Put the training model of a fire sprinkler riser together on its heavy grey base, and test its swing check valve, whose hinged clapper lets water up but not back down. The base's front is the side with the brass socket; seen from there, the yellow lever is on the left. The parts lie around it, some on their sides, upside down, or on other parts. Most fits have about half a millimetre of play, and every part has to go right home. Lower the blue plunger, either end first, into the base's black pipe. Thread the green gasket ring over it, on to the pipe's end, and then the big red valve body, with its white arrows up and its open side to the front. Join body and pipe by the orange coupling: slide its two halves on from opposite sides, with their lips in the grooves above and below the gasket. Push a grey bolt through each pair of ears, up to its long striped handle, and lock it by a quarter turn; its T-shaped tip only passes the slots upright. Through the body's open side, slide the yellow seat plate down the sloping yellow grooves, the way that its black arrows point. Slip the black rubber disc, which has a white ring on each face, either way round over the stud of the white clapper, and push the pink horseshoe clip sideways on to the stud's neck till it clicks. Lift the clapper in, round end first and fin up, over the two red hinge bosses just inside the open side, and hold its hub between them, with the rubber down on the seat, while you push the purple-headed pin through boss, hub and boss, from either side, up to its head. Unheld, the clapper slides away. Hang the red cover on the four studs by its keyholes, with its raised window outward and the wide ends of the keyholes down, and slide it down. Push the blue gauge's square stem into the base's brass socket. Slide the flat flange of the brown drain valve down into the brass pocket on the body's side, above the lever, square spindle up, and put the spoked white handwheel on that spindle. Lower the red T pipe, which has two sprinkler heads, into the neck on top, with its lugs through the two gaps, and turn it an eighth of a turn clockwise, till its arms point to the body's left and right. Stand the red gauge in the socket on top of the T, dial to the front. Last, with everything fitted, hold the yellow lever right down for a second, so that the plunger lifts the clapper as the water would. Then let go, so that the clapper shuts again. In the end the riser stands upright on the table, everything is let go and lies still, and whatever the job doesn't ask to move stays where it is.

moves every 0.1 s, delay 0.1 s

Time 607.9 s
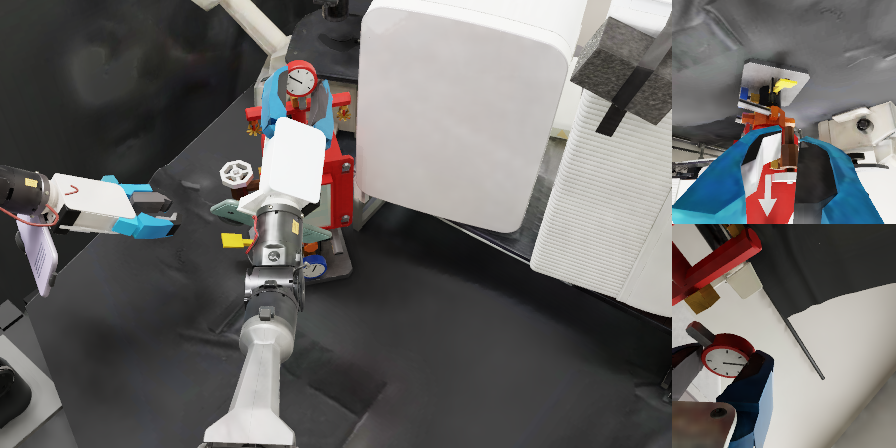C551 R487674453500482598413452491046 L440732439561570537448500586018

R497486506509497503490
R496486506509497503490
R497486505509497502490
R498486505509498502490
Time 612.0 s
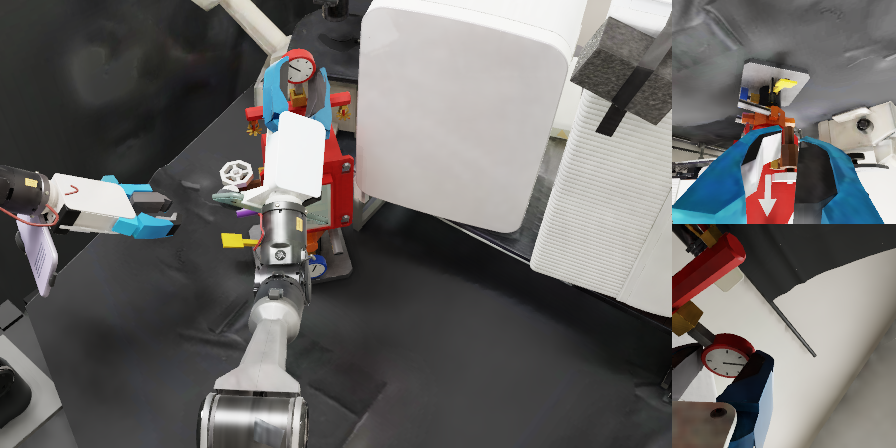C551 R486673458497469595417448481046 L440732439561570537448500586018

R499505500
R499505501
R500506501
R500507501
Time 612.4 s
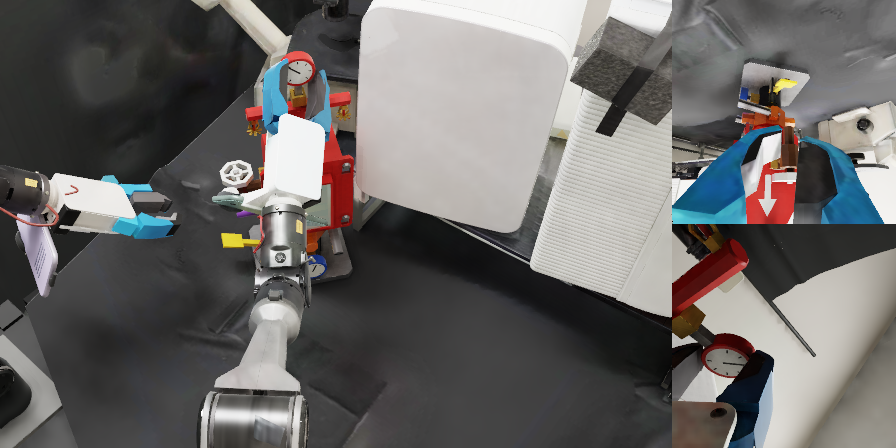C551 R486674458497469595417448481046 L440732439561570537448500586018

R500508501
R500508501
R500507501
R500505501
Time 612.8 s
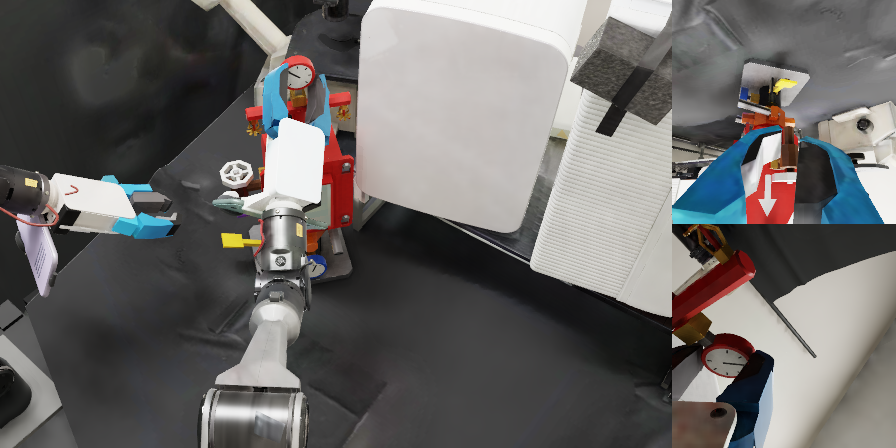C551 R486677458497469595417448481046 L440732439561570537448500586018

R500505501
R500505501
R500504500
R500504501
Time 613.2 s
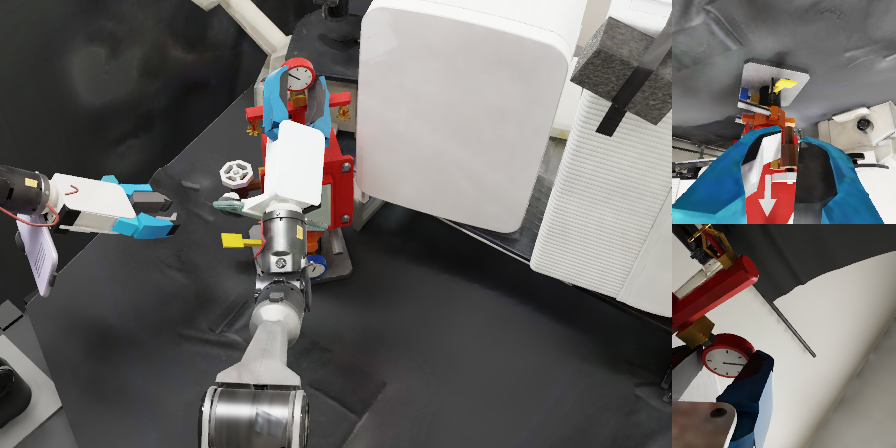C551 R486677458497469595417448480046 L440732439561570537448500586018

R500505501
R500505501
R500504501
R500504501
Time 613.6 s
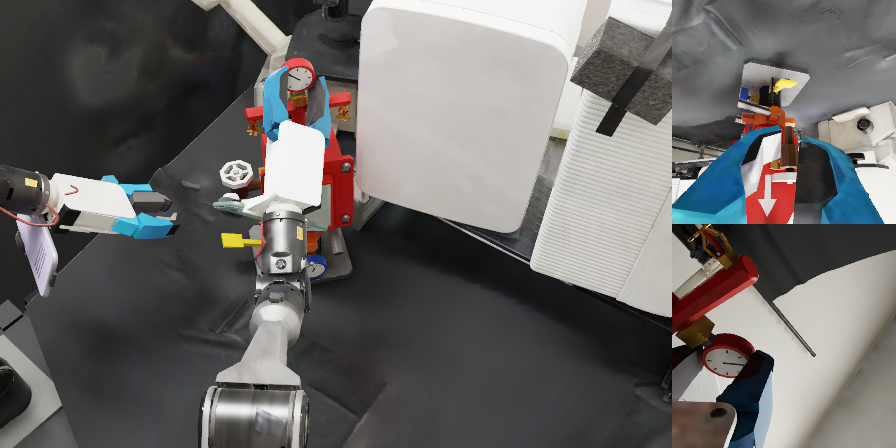C551 R486677458497468595417448480046 L440732439561570537448500586018

R500504501
R500504501
R500504501
R500504501
R500503501
R500503501
R500503501
R500503501
R500503501
R500503501
R500503501
R500502501
R500502501
R500502501
R500502501
R500502501
R500502501
R500502501
hold
R501500501
R501499501
R501499501500501500516
R500500501500500500516
R501500501500500500513
R500493498
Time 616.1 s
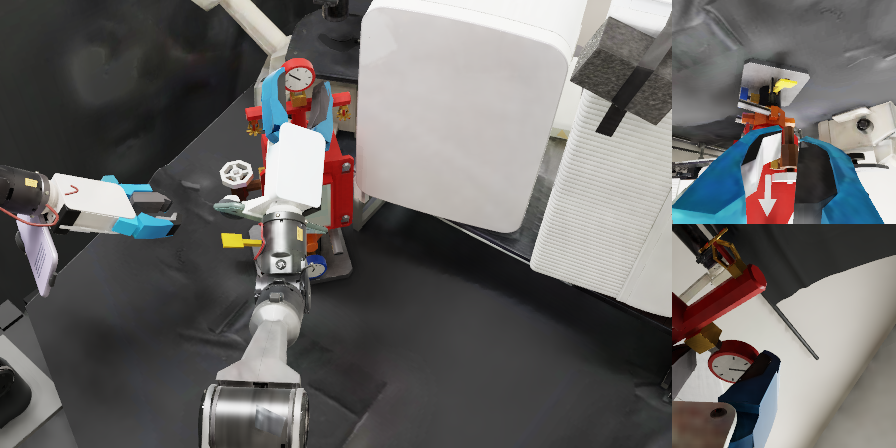C551 R486680459498471596417448482061 L440732439561570537448500586018

R499489497
R499490497
R500491497
R502490491
R504490484
R507492471
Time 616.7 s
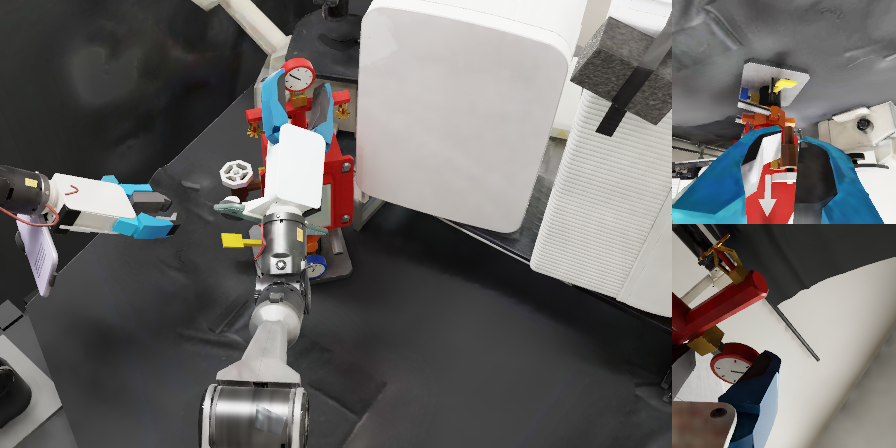C551 R486679458498471596417447482061 L440732439561570537448500586018

R511494462
R516501460500500493500
R519505461498500488500
R518508464498500485500
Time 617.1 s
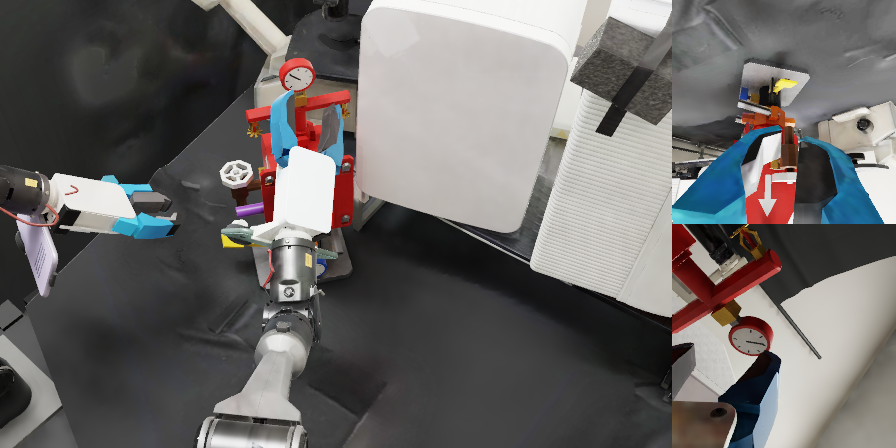C551 R492681446497473596415451484061 L440732439561570537448500586018

R517515471497501485500 L503504502500501500494
R517523477495501485500 L507508505500501501494
R517526480495502485500 L510511507
R517528483495502485500 L515516510499502501495
